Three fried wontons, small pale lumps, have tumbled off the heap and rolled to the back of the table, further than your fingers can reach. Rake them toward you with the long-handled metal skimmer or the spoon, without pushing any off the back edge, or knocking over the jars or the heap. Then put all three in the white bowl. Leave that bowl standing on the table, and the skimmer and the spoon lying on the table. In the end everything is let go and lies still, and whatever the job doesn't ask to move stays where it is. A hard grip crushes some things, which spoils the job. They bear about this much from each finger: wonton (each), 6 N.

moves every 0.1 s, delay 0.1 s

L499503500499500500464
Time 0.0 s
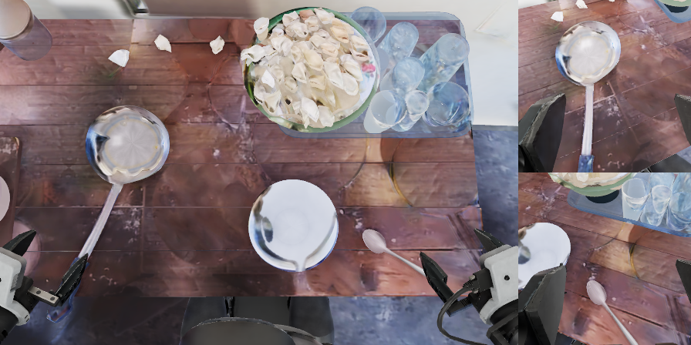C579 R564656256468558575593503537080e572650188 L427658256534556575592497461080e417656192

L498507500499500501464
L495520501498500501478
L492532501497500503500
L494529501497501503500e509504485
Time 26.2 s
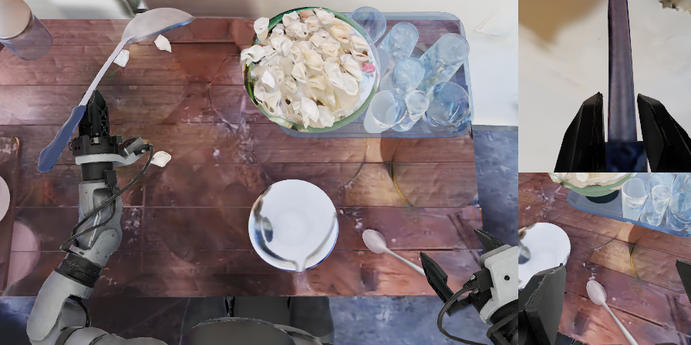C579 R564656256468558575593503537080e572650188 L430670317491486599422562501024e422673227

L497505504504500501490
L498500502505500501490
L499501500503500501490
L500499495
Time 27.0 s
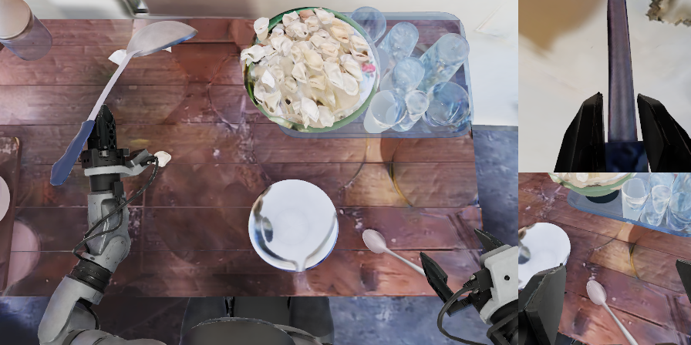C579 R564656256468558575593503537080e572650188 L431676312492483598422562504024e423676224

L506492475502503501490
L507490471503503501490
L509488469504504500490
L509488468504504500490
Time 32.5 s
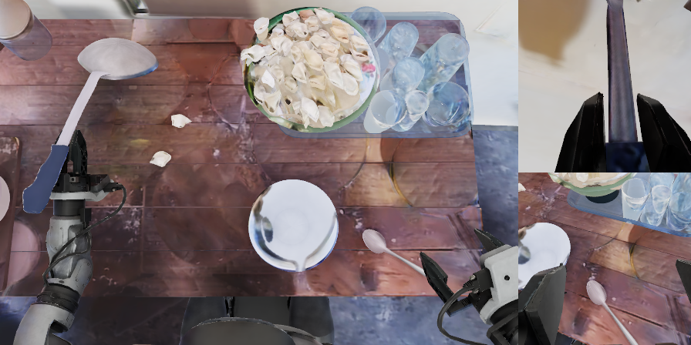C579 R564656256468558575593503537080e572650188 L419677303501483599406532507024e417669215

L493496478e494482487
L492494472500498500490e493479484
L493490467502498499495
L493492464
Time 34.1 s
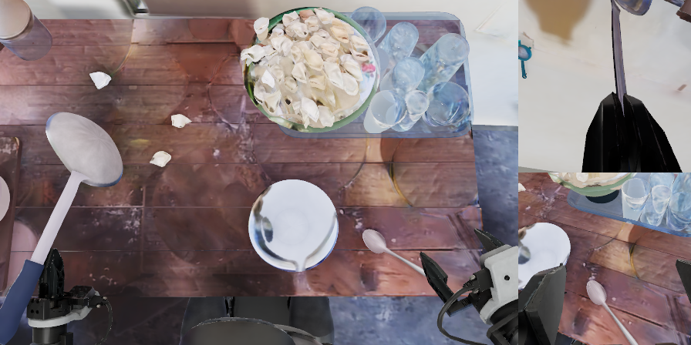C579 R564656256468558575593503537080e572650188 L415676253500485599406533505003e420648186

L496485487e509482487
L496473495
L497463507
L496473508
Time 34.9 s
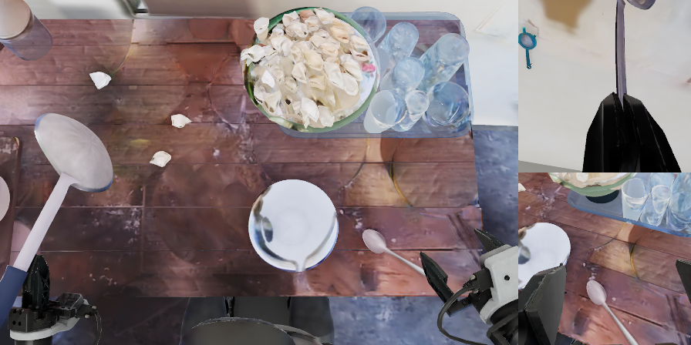C579 R564656256468558575593503537080e572650188 L416664252502485599405532507003e422638185

L494502498498497500498
L495502498
L497501499
L498501499
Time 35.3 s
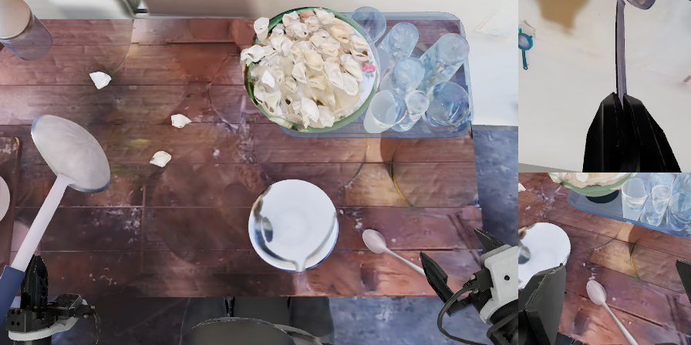C579 R564656256468558575593503537080e572650188 L415664252500486599405532505003e422638185

hold
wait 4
L501502503501501502498
L503504506501502505498
L505507510502504509498
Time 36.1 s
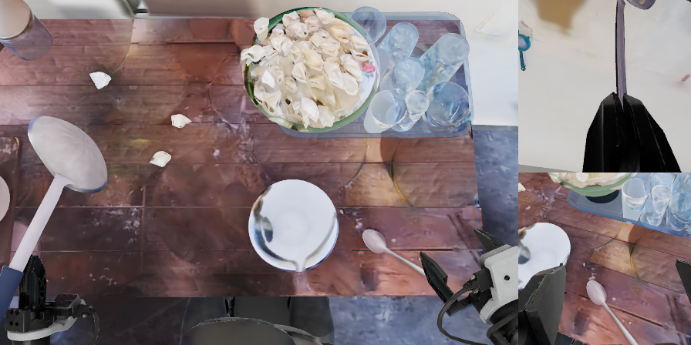C579 R564656256468558575593503537080e572650188 L414665252499486599405531504003e421638185

L509509512502507512498
L508511513502507514498
L508511511502506513498e497520503
L506509508501505510498e500517498
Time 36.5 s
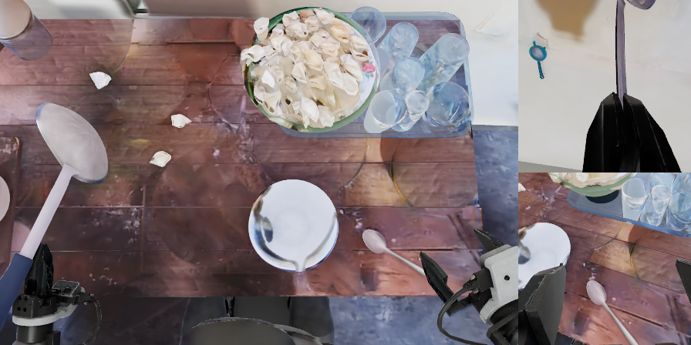C579 R564656256468558575593503537080e572650188 L416668258509482598402515512003e419644189

L506509507500505509498
L507509508499505508498
L506505508501504507498
L505505507501504506498
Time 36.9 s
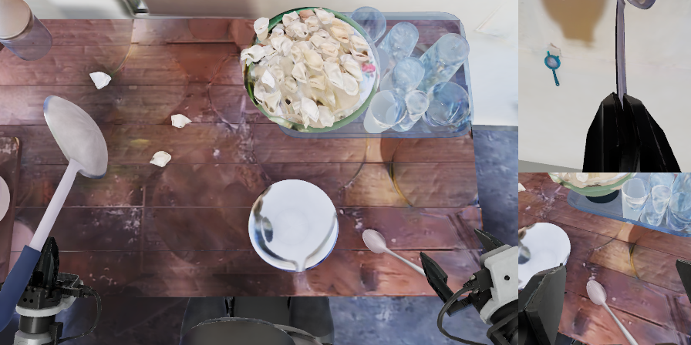C579 R564656256468558575593503537080e572650188 L417671260514483598401506515003e418649189

L505504506501504505498
L505504506501504505498
L505503505501503504498
L504502505501502503498
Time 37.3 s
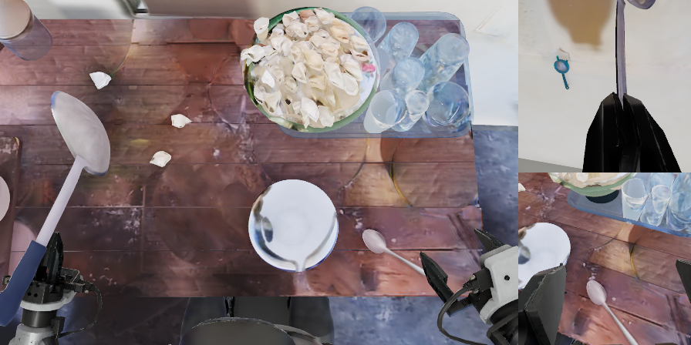C579 R564656256468558575593503537080e572650188 L418672261518483597402501519003e418651190

L503501504501502503498
L502500503500502502516
L502499502500502501516
L502499502500501500511
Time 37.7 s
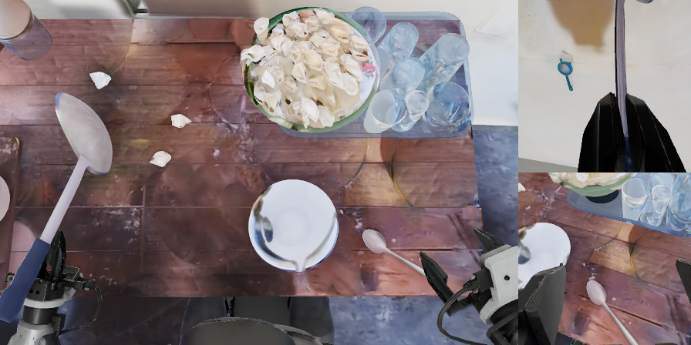C579 R564656256468558575593503537080e572650188 L419673262520483597402498520017e418652191

L501499502
L501499502
L502499502
L501499501
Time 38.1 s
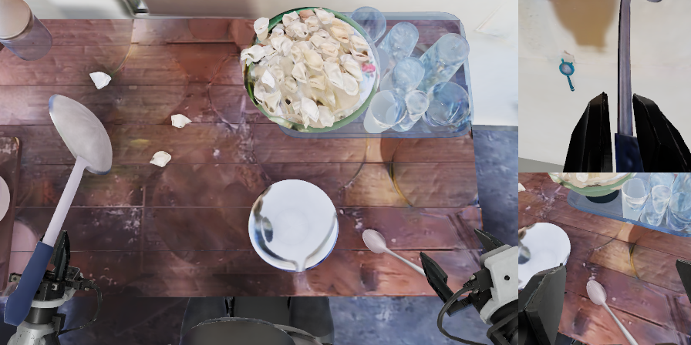C579 R564656256468558575593503537080e572650188 L419673262520483596402498520017e418652191

hold
hold
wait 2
L500500500500500500482
L500500500500500500482
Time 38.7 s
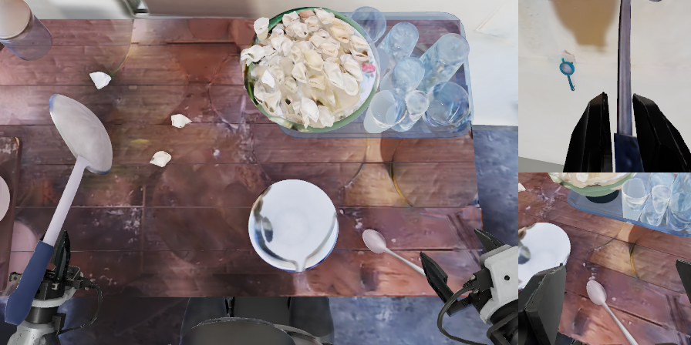C579 R564656256468558575593503537080e572650188 L419673262520483596402499520013e417652191

L501500500501501500492
L499500500501500500492
L499500499500499500492
hold
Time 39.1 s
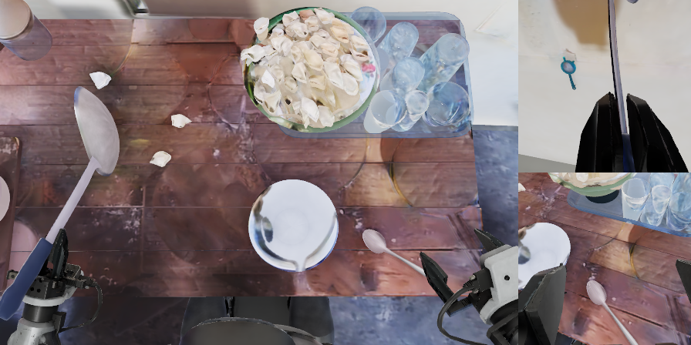C579 R564656256468558575593503537080e572650188 L419672263521482596402498521008e417652191

hold
hold
hold
L502499507
L503497513501500499493
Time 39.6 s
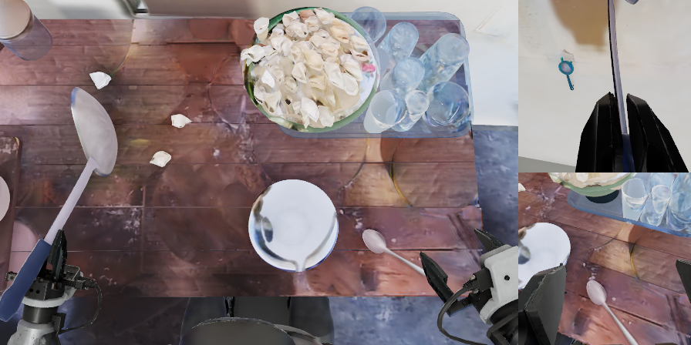C579 R564656256468558575593503537080e572650188 L419672262520483596402499520008e417652192

L505494525502498495493
L506493534503496490493
L507494530502497490493
L505495531501496487493e494506522
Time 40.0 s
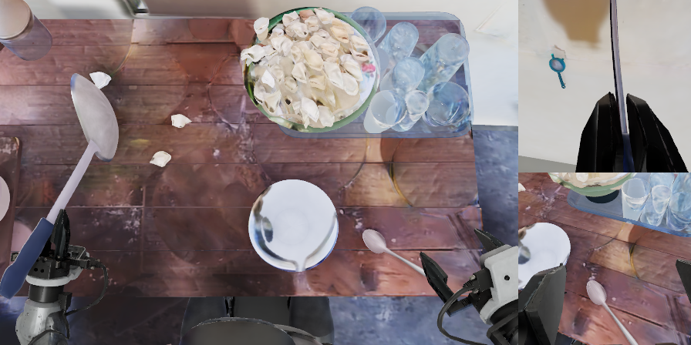C579 R564656256468558575593503537080e572650188 L420670271515479596402505517008e416654196

L504493534500494484493e495507524
L503495525500496488493
L499498521499495486493
L499495524499495484494
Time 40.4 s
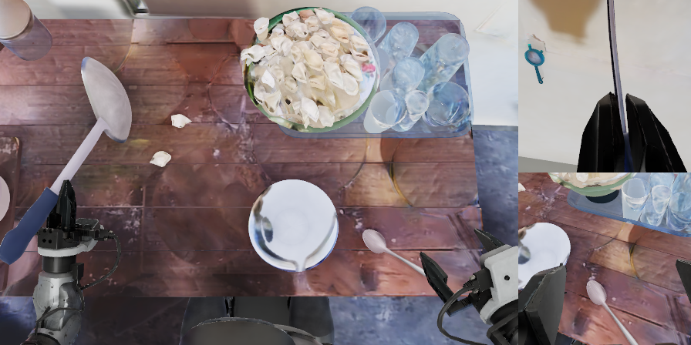C579 R564656256468558575593503537080e572650188 L421668282506476597403520511007e415657202

L499493528499494480494
L498492526499494480494
L496493522498495480494
L495493520498495480494
